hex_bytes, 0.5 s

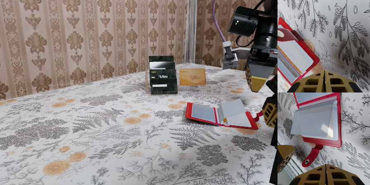R 297 161 561, -32 80 -51, 27 59 76, 0. L 270 194 425, -24 86 46, 33 52 -79, 0. Camera 228, 0 30 95, 100 0 0

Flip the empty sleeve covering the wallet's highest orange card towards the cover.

7F88117FA7F28067FAFFF7FF80F7FF7EE7F780BFFF
